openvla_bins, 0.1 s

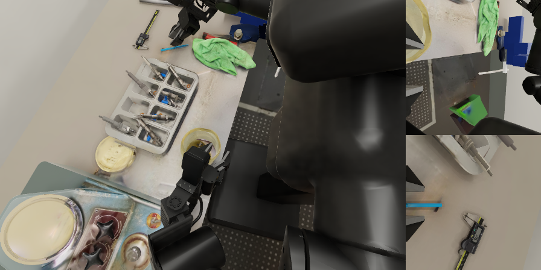R -117 -386 811, -67 38 64, -23 -93 30, 31. L 42 49 563, 48 -54 69, 87 42 -27, 46. Camera 701, 0 -32 -95

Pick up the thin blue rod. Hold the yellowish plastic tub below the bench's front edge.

135 123 120 128 128 128 78 124 139 117 128 128 128 115
